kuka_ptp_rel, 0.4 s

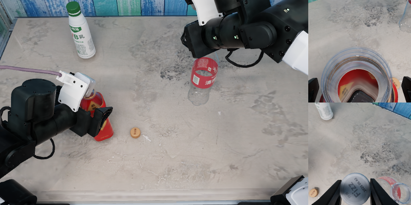R joints 36 79 82 -44 4 4, 328 -83 295, 64 38 -67, 50 -87 -1, 29. L joints -32 45 24 -10 1 2, 245 149 159, 72 -47 -51, -55 -83 0, 90. Camera -114 0 700, 55 0 -83, 0 -100 0

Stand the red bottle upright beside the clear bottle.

R: PTP_REL {A1 -4.98, A2 -2.48, A3 -0.40, A4 -1.99, A5 -1.94, A6 -1.89}
R: GRIP(16.6)
L: GRIP(90.6)
